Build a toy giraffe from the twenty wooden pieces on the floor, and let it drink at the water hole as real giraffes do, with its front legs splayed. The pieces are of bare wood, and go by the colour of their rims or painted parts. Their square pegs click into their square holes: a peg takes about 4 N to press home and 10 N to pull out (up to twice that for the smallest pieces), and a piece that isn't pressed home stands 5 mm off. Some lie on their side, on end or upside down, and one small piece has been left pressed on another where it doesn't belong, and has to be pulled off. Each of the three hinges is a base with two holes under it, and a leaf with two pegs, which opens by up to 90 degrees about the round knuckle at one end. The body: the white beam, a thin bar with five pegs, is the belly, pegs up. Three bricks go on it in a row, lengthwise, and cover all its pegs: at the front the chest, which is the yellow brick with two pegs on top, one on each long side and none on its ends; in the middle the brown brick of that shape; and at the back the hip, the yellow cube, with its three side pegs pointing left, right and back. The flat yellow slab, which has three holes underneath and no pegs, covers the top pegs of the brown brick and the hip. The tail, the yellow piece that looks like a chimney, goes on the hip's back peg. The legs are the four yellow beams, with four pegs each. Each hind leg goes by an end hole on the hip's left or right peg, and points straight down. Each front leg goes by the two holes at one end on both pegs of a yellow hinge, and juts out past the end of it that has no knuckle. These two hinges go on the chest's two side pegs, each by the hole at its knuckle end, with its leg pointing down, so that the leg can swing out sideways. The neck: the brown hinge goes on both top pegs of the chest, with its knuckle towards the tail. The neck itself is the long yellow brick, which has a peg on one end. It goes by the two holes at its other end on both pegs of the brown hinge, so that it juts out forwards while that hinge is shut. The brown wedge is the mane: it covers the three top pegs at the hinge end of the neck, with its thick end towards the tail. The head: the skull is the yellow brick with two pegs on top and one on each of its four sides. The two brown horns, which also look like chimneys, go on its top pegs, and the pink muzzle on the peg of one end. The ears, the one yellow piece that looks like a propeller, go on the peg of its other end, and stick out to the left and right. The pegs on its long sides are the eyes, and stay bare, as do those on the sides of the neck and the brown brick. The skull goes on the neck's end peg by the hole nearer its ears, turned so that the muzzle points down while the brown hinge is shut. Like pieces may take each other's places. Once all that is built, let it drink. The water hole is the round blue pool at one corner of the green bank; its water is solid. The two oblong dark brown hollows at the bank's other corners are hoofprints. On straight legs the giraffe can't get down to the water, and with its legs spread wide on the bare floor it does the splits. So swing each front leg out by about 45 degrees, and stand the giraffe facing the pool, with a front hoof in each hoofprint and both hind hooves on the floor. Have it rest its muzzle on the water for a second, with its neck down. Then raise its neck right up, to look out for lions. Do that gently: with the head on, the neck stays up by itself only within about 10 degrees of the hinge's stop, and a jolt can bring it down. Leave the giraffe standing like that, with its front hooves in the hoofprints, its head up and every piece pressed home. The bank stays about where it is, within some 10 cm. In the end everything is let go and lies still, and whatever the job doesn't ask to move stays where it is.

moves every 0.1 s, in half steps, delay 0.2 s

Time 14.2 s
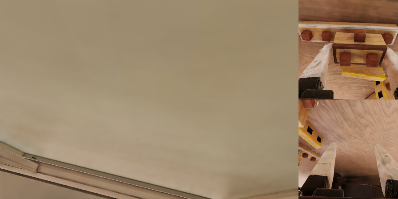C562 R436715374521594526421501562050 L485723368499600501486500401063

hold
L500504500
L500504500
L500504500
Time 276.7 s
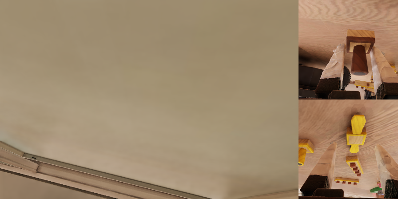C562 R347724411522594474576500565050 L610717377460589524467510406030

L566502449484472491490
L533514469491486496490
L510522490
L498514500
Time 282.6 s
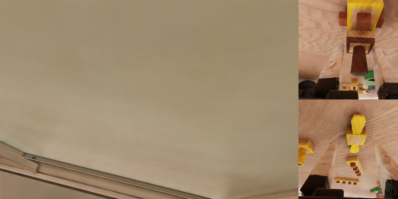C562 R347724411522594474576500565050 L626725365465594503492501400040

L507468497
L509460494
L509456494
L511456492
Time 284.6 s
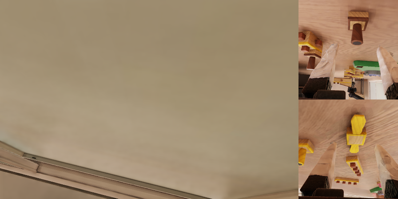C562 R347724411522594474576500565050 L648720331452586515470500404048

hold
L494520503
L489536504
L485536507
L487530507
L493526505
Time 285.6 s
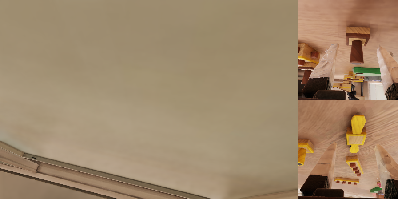C562 R347724411522594474576500565050 L646728332452586515470500404048

L495514505
L495514505
L495514505
L494512503
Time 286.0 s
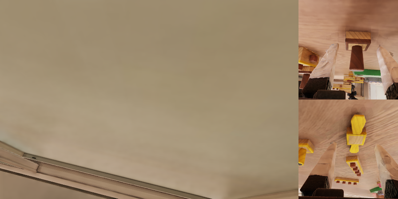C562 R347724411522594474576500565050 L645731332452586515470500404048

L496508503500498500460
L498502502500498500460
L498500502500500502466
L500500500500500502470
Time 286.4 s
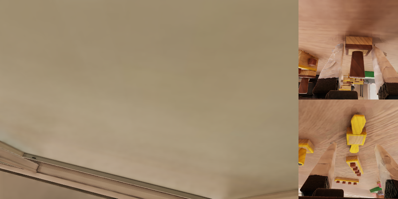C562 R347724411522594474576500565050 L644733332452586515471500404032

L500500502500500500470
L500500500500500500470
hold
hold
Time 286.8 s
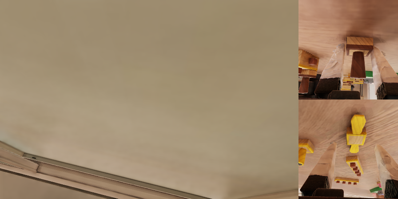C562 R347724411522594474576500565050 L644733333451586515471500404031

hold
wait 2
L502480498
L505462495498500498490
L503444507498496498490
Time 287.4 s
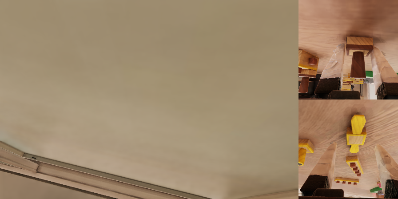C562 R347724411522594474576500565050 L644732333451586515471500404031

L502432522497494496490
L495442558499486496490
L487456584500480498490
L481464605502478500490
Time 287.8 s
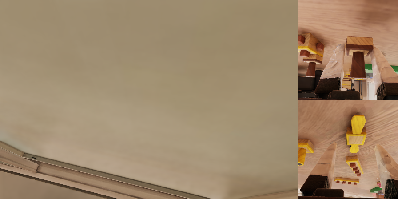C562 R347724411522594474576500565050 L644723337451586513474500404031

L481466616504476499490
L482480601502478500490
L483494583502482500490
L482510546502490500490
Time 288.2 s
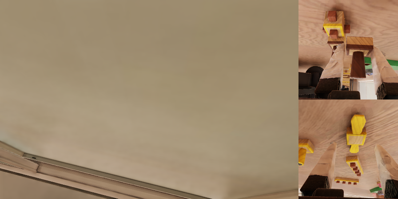C562 R347724411522594474576500565050 L641716355451587506487500401031

L481520520
L487516505
L492504501
hold
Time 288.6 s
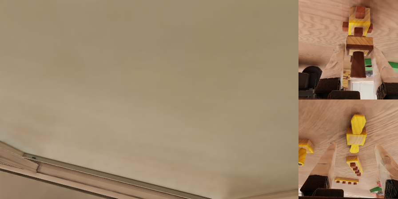C562 R347724411522594474576500565050 L639718364451587504493501400031

hold
hold
L496502501
L492504500
L488506500498500502490
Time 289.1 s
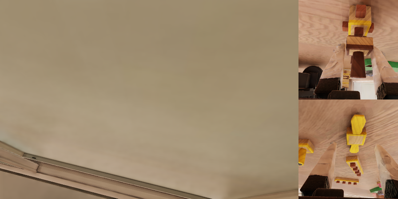C562 R347724411522594474576500565050 L638719364451587504493501400031

L490506500
L494508501
L496508503
L496506503
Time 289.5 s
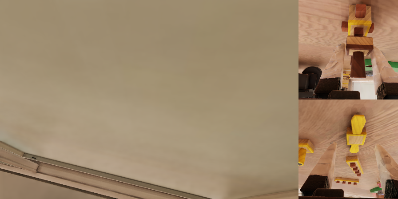C562 R347724411522594474576500565050 L637720364451587503493500400031

L496506503
L496502501
hold
hold
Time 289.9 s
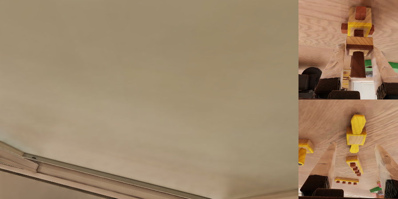C562 R347724411522594474576500565050 L637720364451587503493500400031

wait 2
L498502498
L496502499
L498502500
L500502500
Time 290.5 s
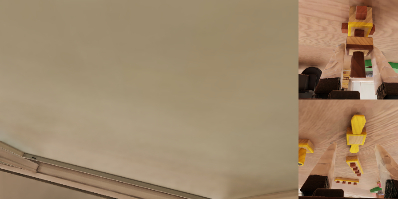C562 R347724411522594474576500565050 L637721364450587503493500400031

L500504500
L500504498
L500504500
hold
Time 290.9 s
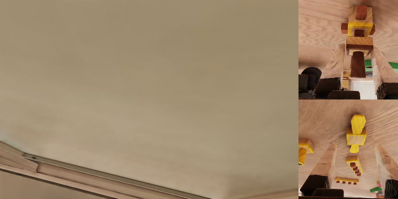C562 R347724411522594474576500565050 L636721364450587503493500400031

L502504500
L502504500
L500504502
L500504502
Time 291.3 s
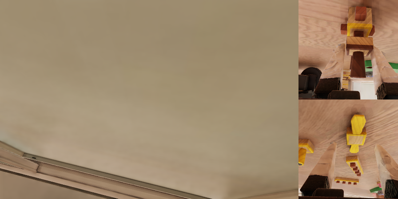C562 R347724411522594474576500565050 L636722364450587503493500400031

L500504500
L500506500
L502508500
L502508502
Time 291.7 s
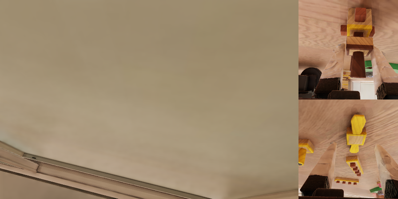C562 R347724411522594474576500565050 L636722364450587503493500400031

L500506502
hold
hold
hold
